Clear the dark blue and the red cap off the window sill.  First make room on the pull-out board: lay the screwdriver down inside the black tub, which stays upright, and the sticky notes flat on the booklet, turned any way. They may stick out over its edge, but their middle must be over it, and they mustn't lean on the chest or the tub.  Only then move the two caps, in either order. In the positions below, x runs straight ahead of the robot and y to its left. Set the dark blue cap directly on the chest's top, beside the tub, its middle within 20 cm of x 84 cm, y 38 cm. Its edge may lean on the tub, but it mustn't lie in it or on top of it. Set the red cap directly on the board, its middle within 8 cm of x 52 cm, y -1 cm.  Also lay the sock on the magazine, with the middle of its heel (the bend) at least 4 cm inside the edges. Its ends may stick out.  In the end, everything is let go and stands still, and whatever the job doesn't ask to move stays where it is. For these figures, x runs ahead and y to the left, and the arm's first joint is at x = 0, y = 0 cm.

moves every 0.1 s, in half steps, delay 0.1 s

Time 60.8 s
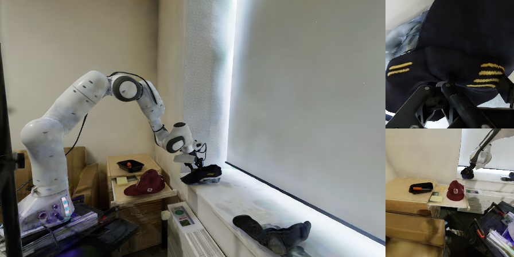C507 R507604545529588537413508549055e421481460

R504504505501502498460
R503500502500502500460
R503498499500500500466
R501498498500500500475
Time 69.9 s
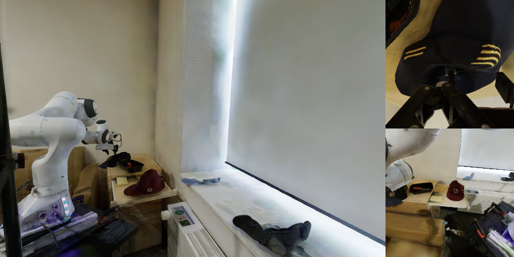C507 R328604644497584554400499495056e341506505

R515430417
R513450441
R511460465505498499500
R506464481507498499500
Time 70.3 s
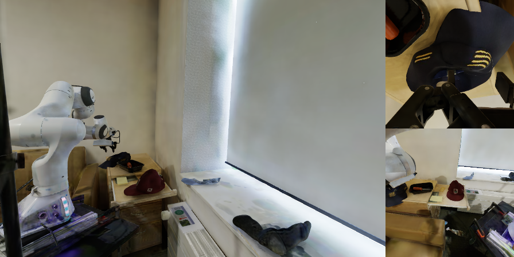C507 R329598634497586551400499496056e341492500

R505462491510498499500
R505460496510498499500
R504464493507498499500
R504476493
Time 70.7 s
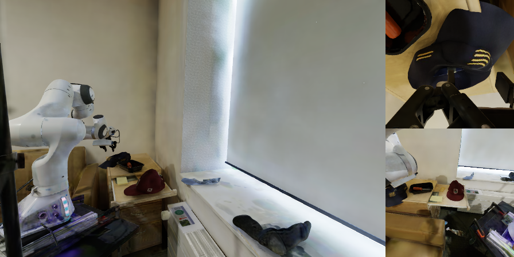C507 R329595633497584553400500495056e341489498

R504488493
R504500498
R502506501
R500508504
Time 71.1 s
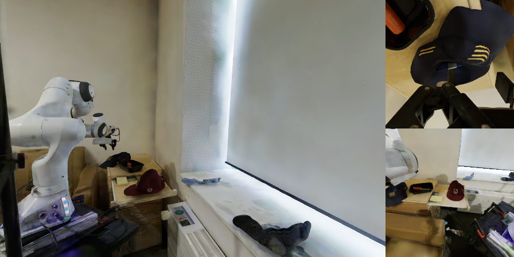C507 R330592631497584554400500494056e341486497

R499506506
R498504508
R498502508
R498502508
R498502508
R500504509
R500502509
R500502509
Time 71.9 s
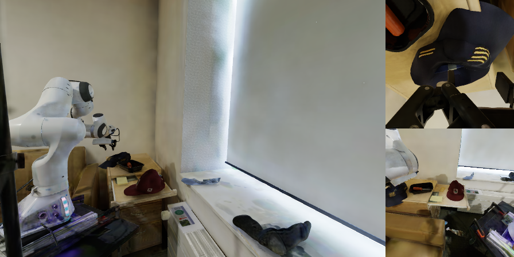C507 R330593631497584554400500494056e341486497

R498500508
R499500506
hold
hold
